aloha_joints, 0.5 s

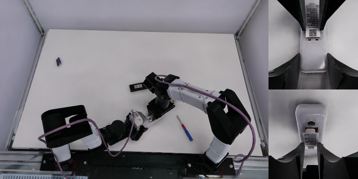R joints 43 100 67 -55 0 96, 207 -69 42, 2 1 -100, -80 -60 -2, 24. L joints -68 102 17 67 -11 -4, 173 -23 19, 54 -78 -31, -82 -57 -1, 46. Camera -163 6 945, 49 1 -87, 2 -100 0
[-1.185, 1.783, 0.290, 1.170, -0.201, -0.069, 0.50, 0.743, 1.753, 1.169, -0.967, 0.000, 1.671, 0.26]

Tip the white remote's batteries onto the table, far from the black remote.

[-1.181, 1.781, 0.287, 1.166, -0.203, -0.067, 0.33, 0.745, 1.765, 1.149, -0.935, 0.001, 1.666, 0.13]
